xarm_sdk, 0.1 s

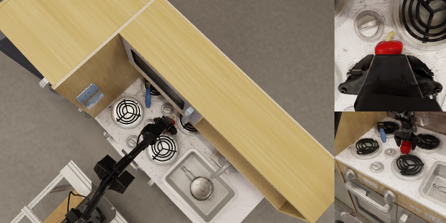R 428 40 102, 25 4 -97, 17 -99 0, 50. Camera 308 -80 1285, 13 13 -98, 70 -72 0
arm.set_servo_cartesian([428.4, 39.9, 101.6, 179.8, -14.8, 9.9])
arm.set_gripper_position(837)

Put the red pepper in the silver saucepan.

arm.set_servo_cartesian([429.9, 39.9, 94.2, 179.4, -15.8, 10.0])
arm.set_gripper_position(850)
